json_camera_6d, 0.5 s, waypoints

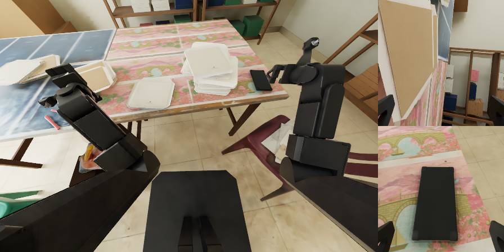R 404 -229 468, 4 -45 89, 100 2 -3, 99. L -441 -178 424, -56 -59 58, -14 -62 -77, 99. Base. Camera 405, -1 -48 -88
{"right": {"position": [0.404, -0.229, 0.468], "rotation": [0.007, -0.891, -0.453, 0.999, 0.024, -0.032], "gripper": 0.099}, "left": {"position": [-0.441, -0.178, 0.424], "rotation": [-0.815, 0.516, -0.265, -0.140, -0.619, -0.773], "gripper": 0.099}, "base": [0.000, 0.000, 0.000]}

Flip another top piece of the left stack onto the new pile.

{"right": {"position": [0.404, -0.229, 0.468], "rotation": [0.006, -0.892, -0.451, 0.999, 0.023, -0.032], "gripper": 0.100}, "left": {"position": [-0.445, -0.155, 0.454], "rotation": [-0.819, 0.500, -0.283, -0.059, -0.564, -0.824], "gripper": 0.100}, "base": [0.000, 0.000, 0.000]}
